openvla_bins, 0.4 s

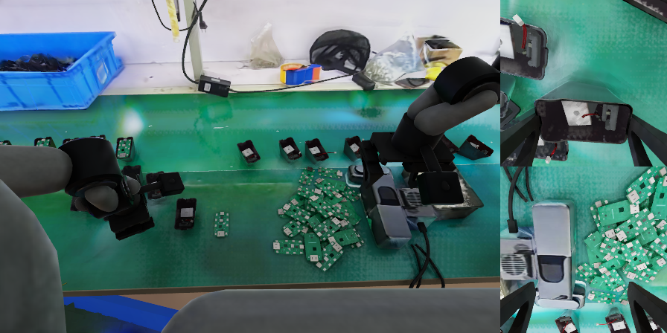R 254 28 449, 4 69 72, -100 1 5, 78. L -247 105 537, -14 47 87, 44 82 -37, 71. Base. Camera 505, -1 -69 -72

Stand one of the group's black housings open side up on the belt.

128 128 128 128 128 128 220 135 105 101 127 132 126 156 128 128 128
